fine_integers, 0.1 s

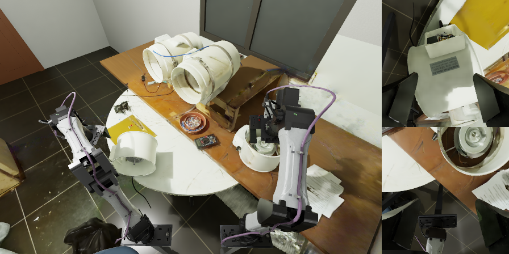R 275 -261 323, 50 -3 -87, -3 -100 2, 87. L 331 433 199, 22 -2 -97, 96 -15 22, 87. Camera -125 6 889, 64 2 -77, 2 -100 -2
27466,-26080,32279,30145,-370,8015,8700,33145,43318,19898,22509,19403,2400,8700

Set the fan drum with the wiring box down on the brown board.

27465,-26079,32280,30145,-369,8015,8700,33922,43898,18129,20947,20577,1433,8700
